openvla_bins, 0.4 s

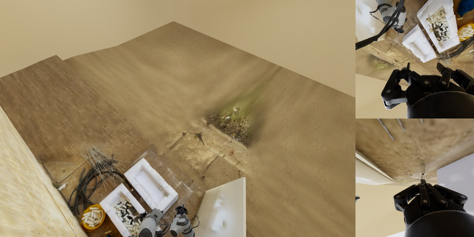R 58 884 1771, 27 -21 94, -94 -25 21, 2. L -173 640 1201, -4 16 99, -99 9 -5, 87. Camera 2026, 0 -63 -78

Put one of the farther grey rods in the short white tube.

128 133 135 128 127 129 53 128 128 128 128 128 128 255
